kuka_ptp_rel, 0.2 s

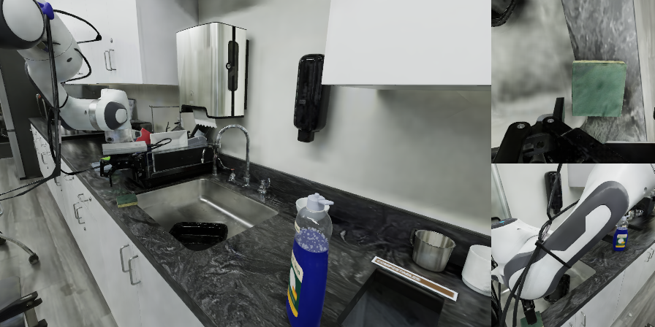R joints 34 42 10 -92 -9 133 -30, 520 468 83, 1 1 -100, -97 23 -1, 87. Camera 231 -472 437, 68 68 -28, 72 -70 3

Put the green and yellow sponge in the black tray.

PTP_REL {A1 0.35, A2 0.65, A3 -0.01, A4 0.59, A5 -0.11, A6 0.15, A7 0.21}
GRIP(87.7)
